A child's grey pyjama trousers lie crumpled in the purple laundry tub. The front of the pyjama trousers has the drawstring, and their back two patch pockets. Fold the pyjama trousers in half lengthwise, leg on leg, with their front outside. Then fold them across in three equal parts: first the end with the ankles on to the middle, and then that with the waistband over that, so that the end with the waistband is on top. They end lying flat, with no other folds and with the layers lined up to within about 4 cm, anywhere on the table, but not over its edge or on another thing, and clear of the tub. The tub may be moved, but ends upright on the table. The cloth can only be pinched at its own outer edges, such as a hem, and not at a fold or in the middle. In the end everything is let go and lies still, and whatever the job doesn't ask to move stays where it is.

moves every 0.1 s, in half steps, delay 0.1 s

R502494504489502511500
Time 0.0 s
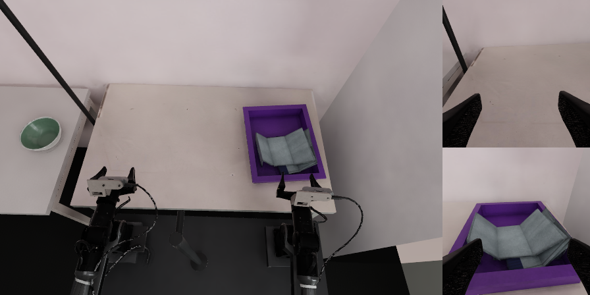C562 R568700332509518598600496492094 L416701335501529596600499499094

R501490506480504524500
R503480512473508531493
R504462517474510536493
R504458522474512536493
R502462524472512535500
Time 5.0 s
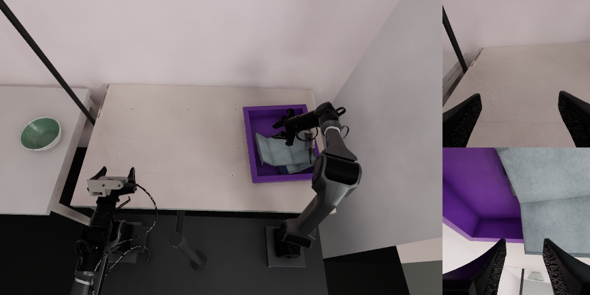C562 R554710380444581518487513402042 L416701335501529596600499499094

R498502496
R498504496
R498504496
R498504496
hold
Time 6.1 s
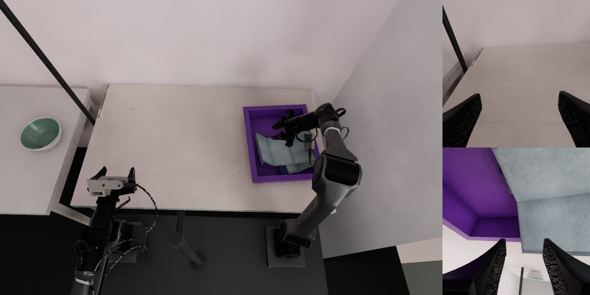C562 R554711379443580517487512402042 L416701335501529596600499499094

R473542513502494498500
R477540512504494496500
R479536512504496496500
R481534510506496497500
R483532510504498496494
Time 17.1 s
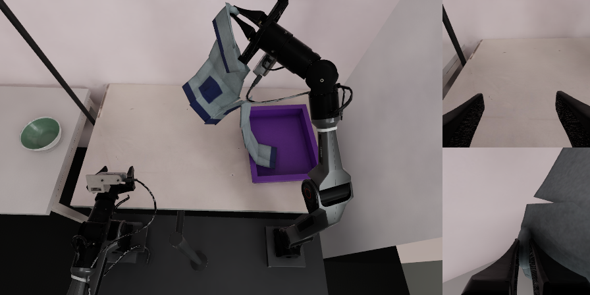C562 R507584379422484561444563446012 L417697336502539592600495500086

L541346556479498464489
L546358563477498464492
L560374566476500461489
L569384569476500457493
L572402563478502460490
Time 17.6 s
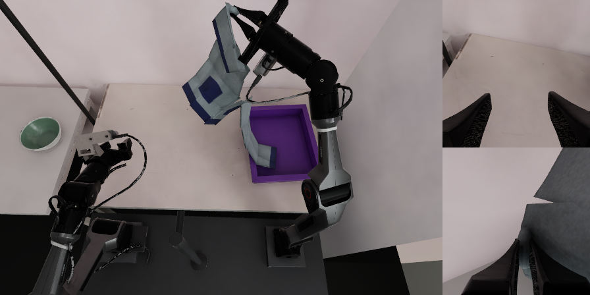C562 R507584379422484561444563446012 L426670349511556582596472507067

L569416557481502464492
L565426549483502468500
L568430547483502470492
L572432545483502472493
L574434544483504472500
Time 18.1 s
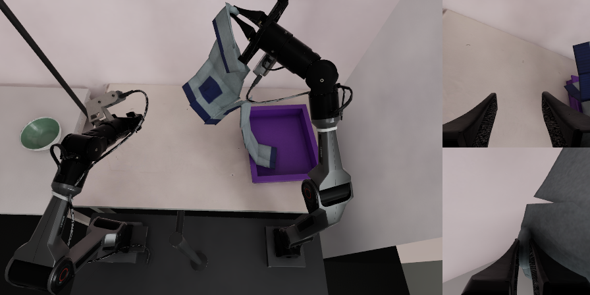C562 R507584379422484561444563446012 L438662363522568570589456514053

L576442542483504472492
L579446538483504472492
L577448532485504472500
L559450516490504479500
L552450505492504481493
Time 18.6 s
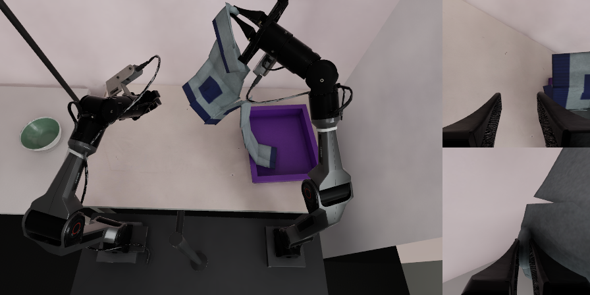C562 R507584379422484561444563446012 L450660374531575559583448522045

L550452501494506483493
L549450497496506483500
L543452492498506484500
L537450488499504486500
L532446485501504486500
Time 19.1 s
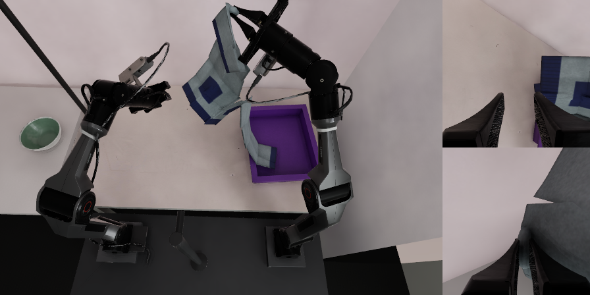C562 R507584379422484561444563446012 L458661379535578552580446527039

L530446483501504488500
L528444481501504488500
L528444481503506488500
L526444478503506486500
L522444476505504488500
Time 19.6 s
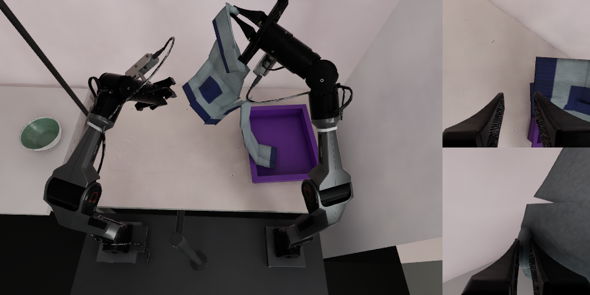C562 R507584379422484561444563446012 L462662382538579548578445529039

L517442472505504488500
L513440471507504491500
L511440469507504491500
L511440469509504491500
L509440469509504491500
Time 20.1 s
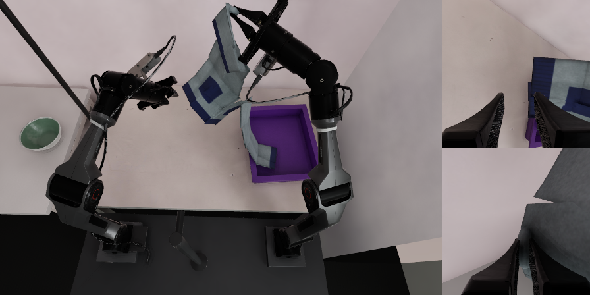C562 R507584379422484561444563446012 L463662383538579547578445530039

L509448473509504493500
L506462480507504495500
L503480488
L500496496
hold
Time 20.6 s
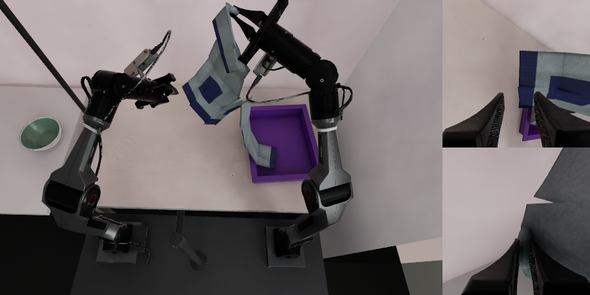C562 R507584379422484561444563446012 L464655379542576549576441526039

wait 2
L514522518
L529542535502504500500
L538556546502506500500
L537564550502506502500
L534558544504504502500
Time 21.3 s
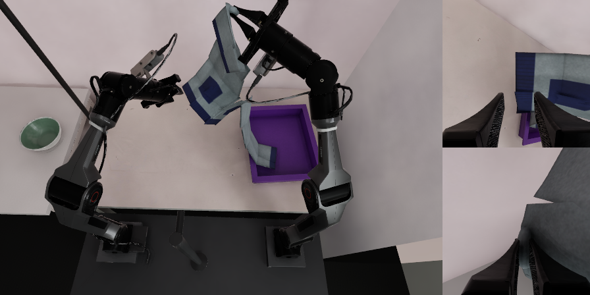C562 R507584379422484561444563446012 L468661384543576549577441523039

L529548535
L518532526
L512524523506500501500
L510522521506500501500
L510520517506500501500
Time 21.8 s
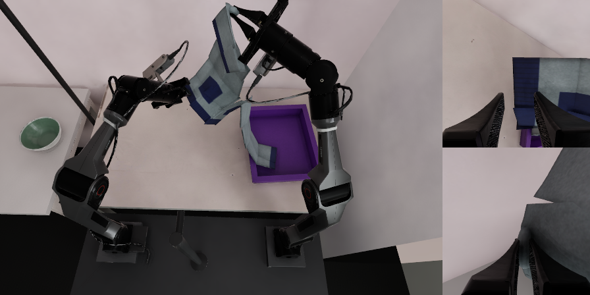C562 R507584379422484561444563446012 L473667388544574550577440521039

L508520517
L509520515506500501500
L505516513
L503514512504500500485
L503510510504500500485
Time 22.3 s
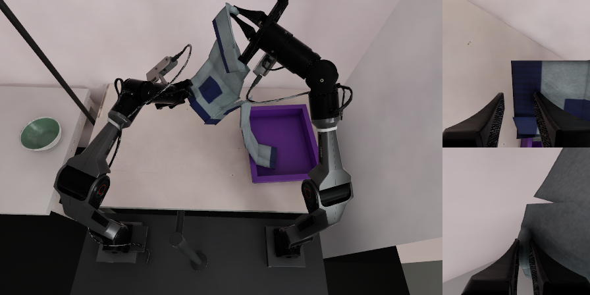C562 R507584379422484561444563446012 L474670390545573551577439520035

L503510510504500500481
L505510511502500500487
L505510511502500500483
L505510509502500498488
L503506508502500498490
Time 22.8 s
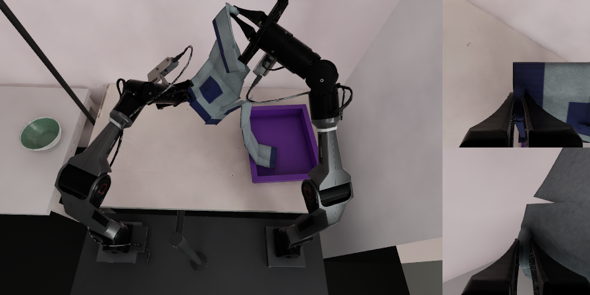C562 R507584379422484561444563446012 L475671391545573552577439519012

L503506506502500500490
L502504504502500500490
L501504506
L499504506
L499504506
L500504504
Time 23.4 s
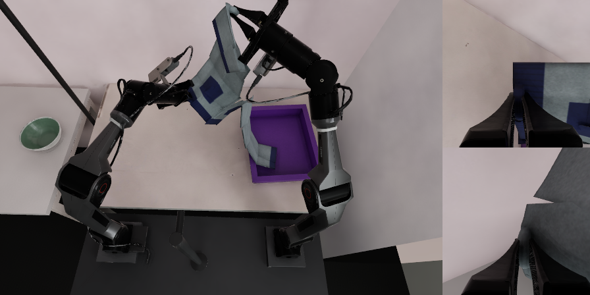C562 R507584379422484561444563446012 L475671391545572552577439518012

hold
hold
hold
hold
hold
R514514485505502494490 L486480515513506507490
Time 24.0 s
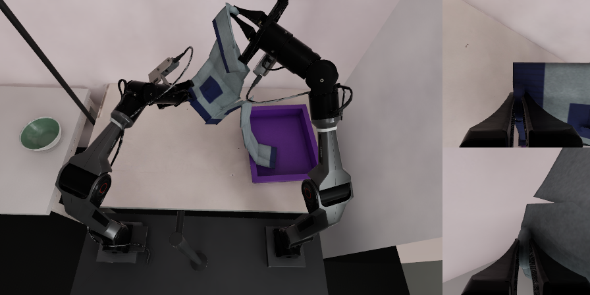C562 R507584379422484561444563446012 L475672392545572552577439518012

R527528473509502489490 L475458528529512513490
R538536460514504485490 L466442539540516518490
R541532450517504488490 L459426546546516519490
R542532446519502488490 L457416546548516521490
R539536448519502490490 L460408542550514521490
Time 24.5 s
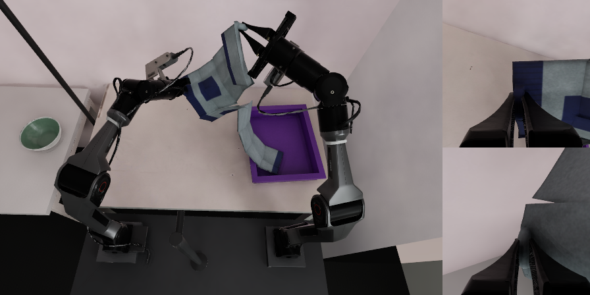C562 R514592372423486562449573454012 L469667399543566561585447497012

R537542453519502488490 L460404536552512521490
R532546457519502488490 L461400530552510521490
R532552463517502488490 L462392520552506523490
R529556469517500488490 L465384513554504523490
R525560474516500485490 L466380503554500523490
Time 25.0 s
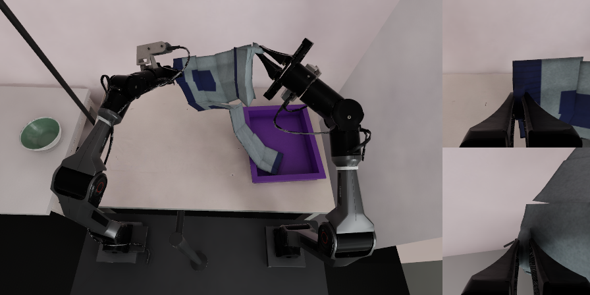C562 R524600364426484565454583469012 L463654405540553575591466476012

R522562478516498485490 L464376496556498524490
R520562480516498483490 L467378491556494524490
R518560482516498485490 L471384487556492524490
R514558483518496484490 L478392482556492522490
R510556485518494484490 L484396476556494520490
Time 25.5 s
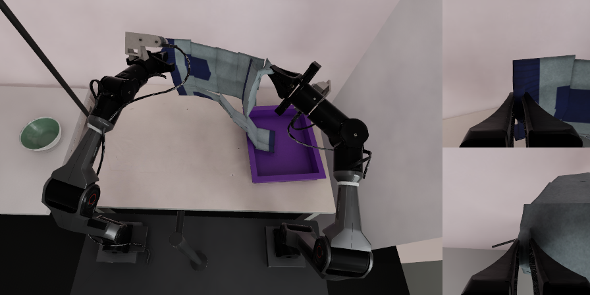C562 R531611362429485569465592483012 L458636404531533589595492470012

R507554489518494482490 L491396471559496518490
R503552488516494481490 L497396468561500516490
R501550488516492481490 L504396464561506516490
R499548488516492479490 L512398461561510516490
R495546485518490480490 L520404460559518518490
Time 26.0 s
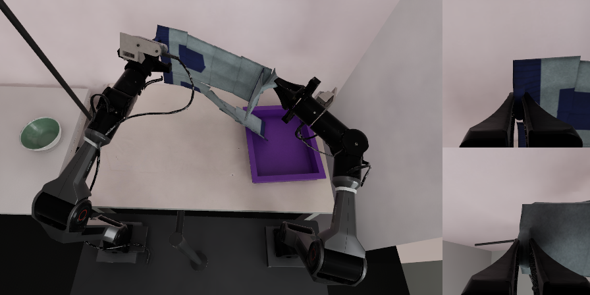C562 R535620362430489571480598496012 L457623400529508595595512470012

R494544483518490482490 L526408458557522518490
R492542481516488483490 L532416457550528521490
R490538479516488485490 L536424457542534522490
R490532477511488491514 L536440457532536523490
R490528477509488495500 L534450461524534522490
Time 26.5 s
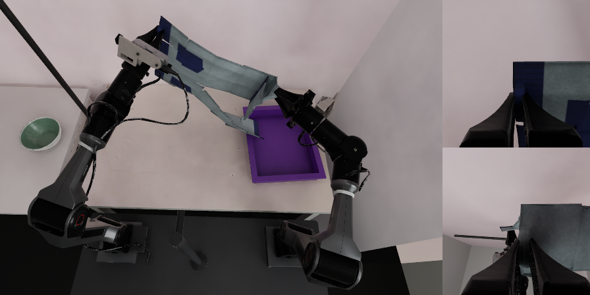C562 R537629360431493572500600510014 L464608392550481585583540460012

R500518476502490504520 L523460466518528520490
R508512477497494510511 L513468473512522517490
R520502478490498519511 L511476475509518515490
R526496480485502527507 L511476473505514511490
R519488488481498534500 L516472463507514507490
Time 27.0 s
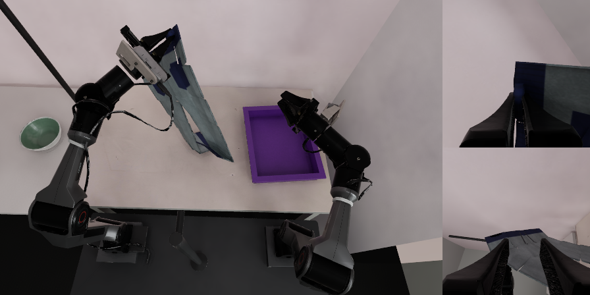C562 R542630358436493576502599511038 L472603382572483567562559448012

R511482493476492540500 L516464457512512503490
R496476504474480544500 L517456449516512498490
R483468510474472544500 L517448445521510494490
R479478510481472534500 L507452469515502491490
R470482515479468534500 L509454471513502487490
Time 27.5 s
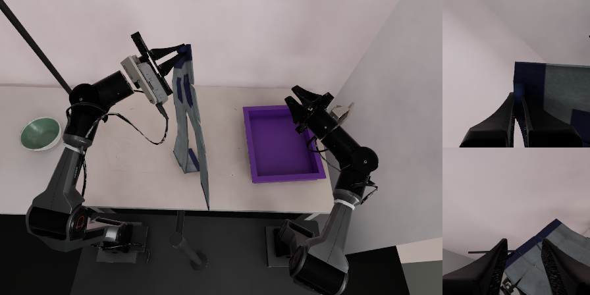C562 R545623358439490579484599499039 L481602368585487550543572446012

R466480521474464536500 L513452467514504485490
R468484517479468530500 L506456482510500485490
R465486513477466530500 L508456481510500483490
R461486510475464532500 L510454477510502481490
R453488505470460535500 L517452472514504481490
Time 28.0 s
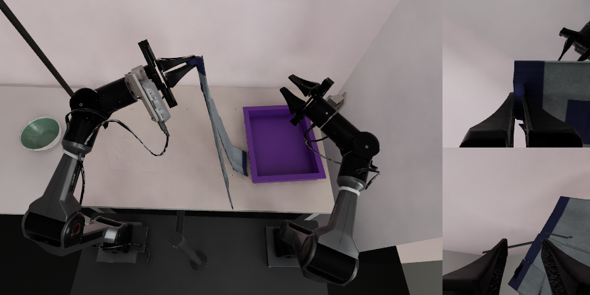C562 R541619362432489572469594485039 L487598356591483538534581452012

R450492501468460535500 L517456472512504481490
R460498496475468528500 L506464497504498482490
R463500492475470526500 L504466502500496482490
R463500490478470524500 L503468506498496482490
R463500492478470524500 L505466507498496482490
